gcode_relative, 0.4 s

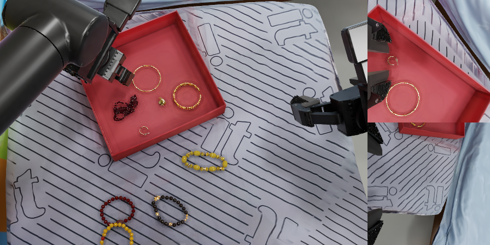R 410 -248 173, 58 1 -82, 15 -98 9, 82. L 575 119 35, 27 -4 -96, -61 -78 -14, 29. Camera 160 40 869, 31 -6 -95, -18 -98 0

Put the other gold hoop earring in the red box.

T2 G91 G1 X-26.7 Y19.3 Z81.3 A-3.5 B-5.5 C9.4 S82.0
